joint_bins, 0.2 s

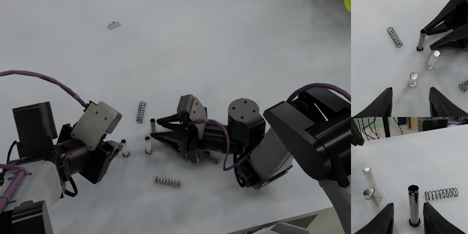R joints 16 143 60 74 -45 -4, 454 26 40, 47 88 -12, 88 -48 -5, 29. L joints 0 105 57 -6 36 38, 419 134 93, 47 -59 -66, -77 -64 1, 36. Camera 10 106 815, 51 -13 -85, -24 -97 0

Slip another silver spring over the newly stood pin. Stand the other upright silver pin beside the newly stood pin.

123 110 118 110 124 119 86 128 128 128 128 128 128 104
